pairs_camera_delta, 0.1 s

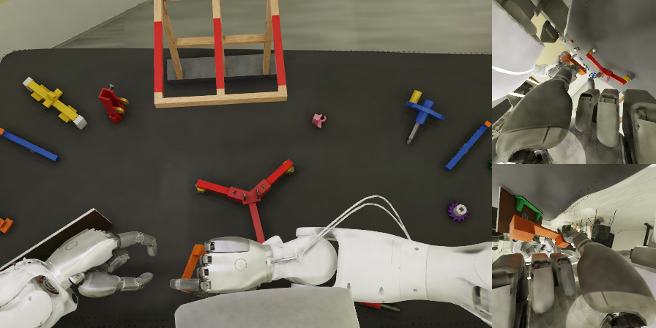R -103 213 863, -74 32 59, 66 52 54, 13, tips -45 -80 194, -43 -99 194, -28 -73 100, -8 -77 94, 10 -85 84. L -171 176 874, 80 28 53, 9 -93 36, 29, tips -50 73 194, -48 111 192, -28 77 99, -7 79 94, 11 85 83. Camera 1015, 0 -32 -95

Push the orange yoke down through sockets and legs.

R: position x=+27 y=-38 z=-5 rotation rx=-4.6 ry=+8.5 rz=+7.2 grip=-13 thumb thumb_x=+0 thumb_y=+1 thumb_z=+0 index index_x=+0 index_y=+0 index_z=+0 middle middle_x=+0 middle_y=+0 middle_z=+0 | L: grip=+3 thumb thumb_x=+0 thumb_y=+1 thumb_z=+0 index index_x=+0 index_y=-1 index_z=+0
